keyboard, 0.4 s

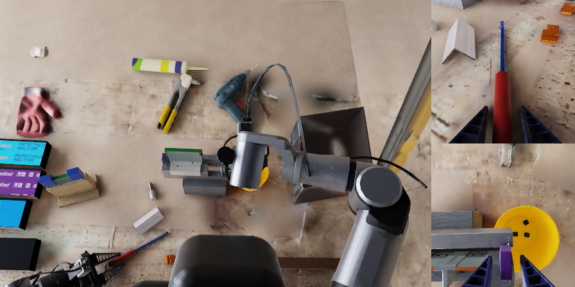R 71 990 391, 2 91 41, 100 0 -5, 29. L -316 1165 131, 82 34 45, 48 0 -88, 35. Camera 1173, -1 91 41, 100 1 0

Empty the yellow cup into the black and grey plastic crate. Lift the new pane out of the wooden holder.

R> r8 s5 L> a3 r10 s2
